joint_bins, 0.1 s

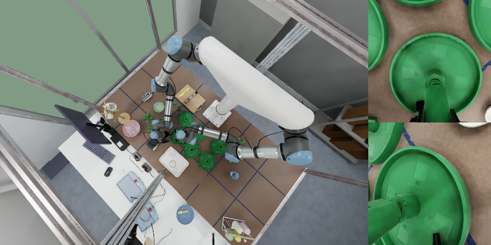R joints 51 -46 51 -69 155 -10, 561 -237 20, -44 31 -84, 68 -49 -54, 0. L joints -31 -167 -45 -112 -107 153, 550 -179 110, 13 -17 -98, 70 71 -3, 41. Camera 554 -51 1503, -13 -12 -98, -67 74 0

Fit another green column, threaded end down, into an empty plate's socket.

128 128 128 128 128 128 0 130 135 120 121 134 125 3
